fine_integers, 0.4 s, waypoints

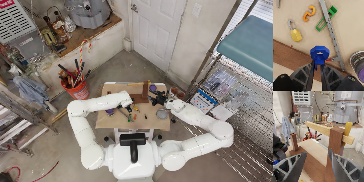R 469 -129 267, 63 71 -31, 75 -66 0, 39. L 432 54 128, 24 0 -97, -46 88 -11, 12. Camera -99 3 1283, 50 -3 -86, -3 -100 2
46922,-12860,26663,-20171,-9071,-14603,3931,43152,5427,12758,-7021,28133,-822,1238

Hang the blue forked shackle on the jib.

46918,-12857,26657,-20160,-9059,-14607,4066,45865,6497,17156,-12611,28512,-3609,0
